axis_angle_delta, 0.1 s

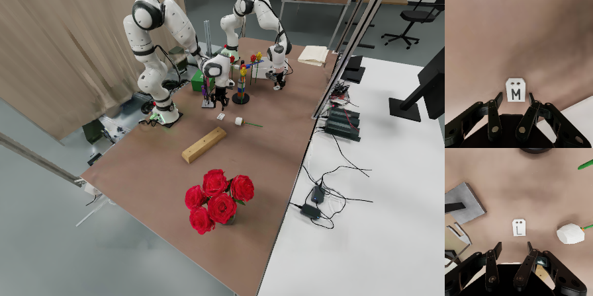R 336 -332 86, -1 -27 -96, 100 2 -2, 66. L 613 241 11, 13 24 -96, -89 46 0, 66. Camera 871 -1132 882, -33 50 -80, 86 50 -5

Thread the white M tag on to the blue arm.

right position: 0.7 0.7 -0.1; rotation: -0.22 -0.53 0.82 1.1; gripper: 6.5
left gripper: 6.7
